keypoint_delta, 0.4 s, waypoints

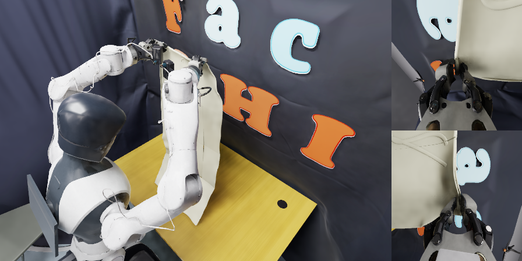R 18 391 887, 27 6 96, 5 -100 5, 9. L -147 391 1053, 77 2 64, -1 100 -2, 9. Camera 1264, 0 64 77, 100 1 0

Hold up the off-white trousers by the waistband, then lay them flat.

R530631570496508499498526500 L533633567501504499502522500
